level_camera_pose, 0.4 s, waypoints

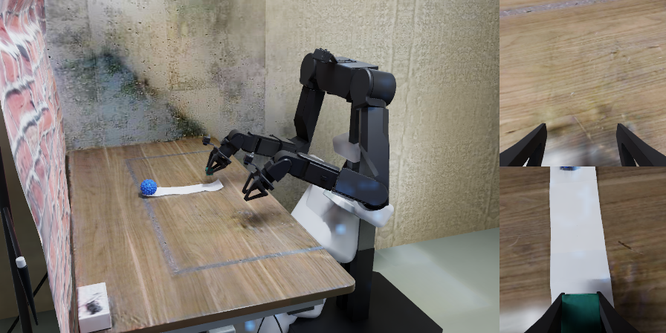R -162 718 1921, -65 74 -18, -24 2 97, 25. L -11 689 1615, -74 67 -8, -12 0 99, 59. Camera 791, 0 34 94, 100 0 0
R459680730435574482476502597025 L497672654426567492488500599059

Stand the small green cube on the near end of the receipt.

R460681730436574480472501596020 L497672654426567492489500599061
